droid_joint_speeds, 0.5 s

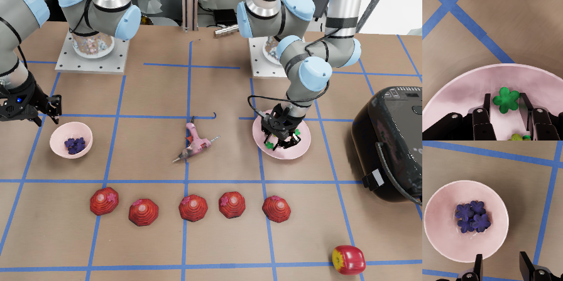R joints 67 -94 128 -125 -89 -33, 417 -400 121, 0 0 -100, 18 -98 0, 43. L joints -81 -99 -138 -26 82 55, 428 275 24, 11 -12 -99, -72 -70 0, 34. Camera 857 11 802, -49 7 -87, 2 100 7

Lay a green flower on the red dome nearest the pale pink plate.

[0.00, 0.00, 0.00, 0.00, 0.00, 0.00, 0.50, 0.00, 0.00, 0.00, 0.00, 0.00, 0.00, 1.00]
